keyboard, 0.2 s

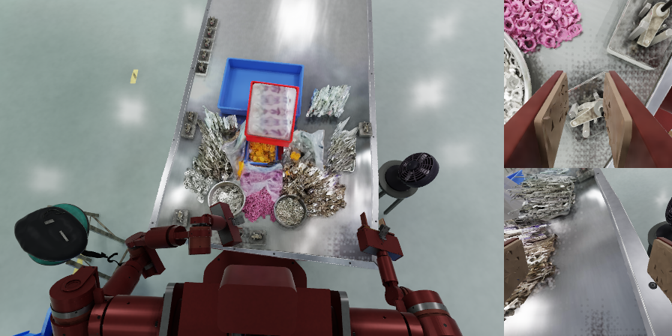R 440 1085 230, 6 41 91, 92 32 -21, 74. L -63 1088 207, 32 94 13, 36 0 -93, 19. Camera 1167, -1 93 37, 100 1 0

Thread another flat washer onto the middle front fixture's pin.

L> a2 f22 w49 q1 j1 x1
